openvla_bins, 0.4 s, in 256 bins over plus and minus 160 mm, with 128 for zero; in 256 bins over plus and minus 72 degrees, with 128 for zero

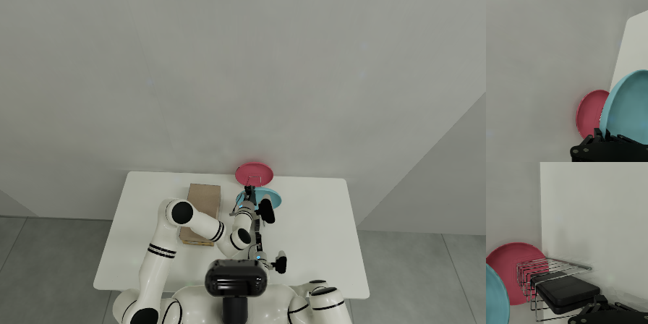R 68 343 1315, -3 -46 89, 0 89 46, 0. L 39 109 1117, 18 -40 90, 26 90 34, 4. Camera 1300, 2 -57 -82

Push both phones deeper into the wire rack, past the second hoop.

128 112 139 128 128 128 0 128 128 128 128 128 128 0
